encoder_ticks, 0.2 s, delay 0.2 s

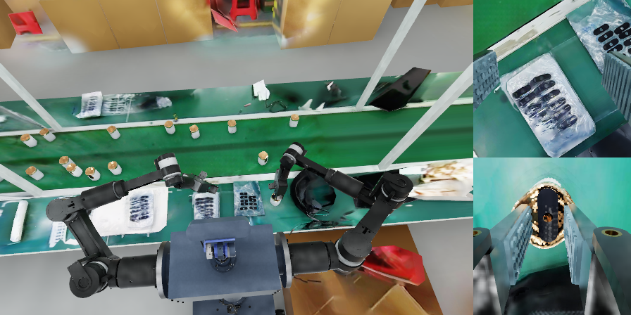R joints -10 41 -97 83 84 -39, 379 -270 93, 0 0 -100, 100 -3 0, 24. L joints -21 58 -107 88 -76 137, 384 67 277, 37 -24 -90, -56 -83 -1, 71. Camera -137 -40 1398, 50 -3 -87, -8 -100 -1
1939,2518,940,2991,2998,1599,24,1811,2711,835,3046,1181,3604,71

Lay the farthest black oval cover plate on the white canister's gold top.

2043,2513,932,3071,3068,1597,47,1812,2718,840,3047,1186,3602,72
